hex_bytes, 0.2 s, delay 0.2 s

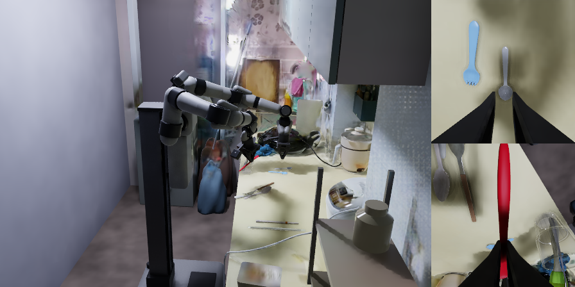R 176 744 1800, 21 95 22, -69 -2 72, 6. L 366 803 1991, -1 100 1, 12 -1 99, 19. Base. Camera 882, 0 34 94, 100 0 0

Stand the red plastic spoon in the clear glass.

6CB8DE79E81563B81DFFF8017F77FF8098017FEC80800800800
